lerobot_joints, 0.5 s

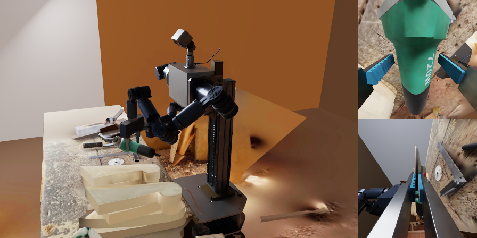R joints 79 -79 21 99 -99 -45 5, 379 -95 128, 91 42 -1, -1 -2 -100, 5. L joints -139 -104 154 -89 -45 112 -28, 453 92 116, 0 -8 -100, -80 -60 5, 79. Torso joints 529. Base. Camera 834 1747 886, -35 -87 -34, -93 37 0
{"right_j1.pos": 79.4, "right_j2.pos": -79.2, "right_j3.pos": 21.0, "right_j4.pos": 99.3, "right_j5.pos": -99.4, "right_j6.pos": -45.3, "right_j7.pos": 4.8, "right_grip.pos": 5, "left_j1.pos": -139.2, "left_j2.pos": -103.6, "left_j3.pos": 154.2, "left_j4.pos": -89.0, "left_j5.pos": -44.6, "left_j6.pos": 112.4, "left_j7.pos": -28.4, "left_grip.pos": 86, "t1.pos": 529.1, "forward.pos": 0.0, "left.pos": 0.0, "turn_left.pos": 0.0}

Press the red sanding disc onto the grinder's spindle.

{"right_j1.pos": 88.9, "right_j2.pos": -75.7, "right_j3.pos": 27.1, "right_j4.pos": 104.6, "right_j5.pos": -79.4, "right_j6.pos": -35.0, "right_j7.pos": -6.2, "right_grip.pos": 0, "left_j1.pos": -142.3, "left_j2.pos": -111.1, "left_j3.pos": 160.1, "left_j4.pos": -70.8, "left_j5.pos": -26.4, "left_j6.pos": 101.3, "left_j7.pos": 2.6, "left_grip.pos": 42, "t1.pos": 529.1, "forward.pos": 0.0, "left.pos": 0.0, "turn_left.pos": -0.1}
